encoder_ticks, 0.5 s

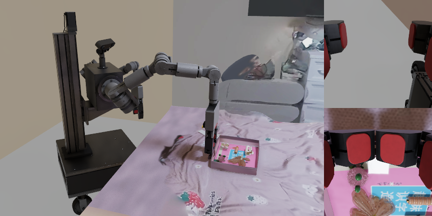R joints 36 65 -94 -40 -11 -83 21, 481 -724 15, 0 -1 -100, 68 73 0, 1. L joints -127 -57 131 -118 -53 116 -57, 465 425 -160, 2 -1 -100, -3 -100 1, 106. Torso joints 183. Base. Head -52 38. Camera -407 -2050 859, 38 86 -34, 91 -41 0
2456,2787,975,1597,1919,1104,2283,1,607,1397,3537,710,1439,3372,1397,106,183,0,0,2048,1455,2479

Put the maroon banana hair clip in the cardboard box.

2463,2789,973,1581,1919,1112,2287,0,607,1397,3537,710,1439,3372,1397,106,183,0,0,2048,1457,2480
